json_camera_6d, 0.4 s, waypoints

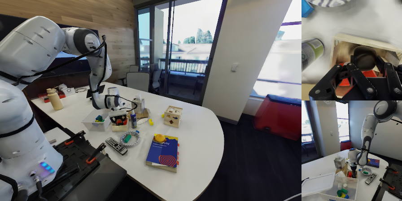R -278 216 940, 5 91 40, -96 15 -24, 50. Camera 643, -1 -90 -43
{"arm": {"position": [-0.278, 0.216, 0.940], "rotation": [0.279, 0.375, -0.884, -0.959, 0.154, -0.237], "gripper": 0.050}}

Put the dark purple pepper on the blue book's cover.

{"arm": {"position": [-0.280, 0.151, 0.905], "rotation": [0.282, 0.374, -0.884, -0.958, 0.153, -0.241], "gripper": 0.010}}
